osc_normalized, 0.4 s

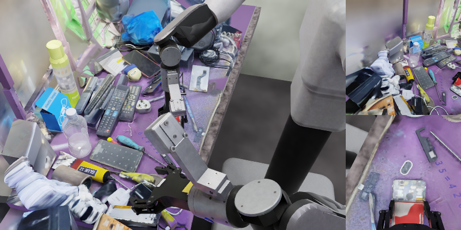R 409 51 22, -10 24 -96, 93 36 0, 56. L 357 428 289, 74 -31 -59, -38 -92 1, 70. Camera 233 707 818, 17 -65 -74, -97 -25 -1

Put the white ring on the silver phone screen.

[-0.007, 0.014, 0.067, 0.000, 0.000, 0.000, -1.00, 0.000, 0.000, 0.000, 0.000, 0.000, 0.000, -1.00]
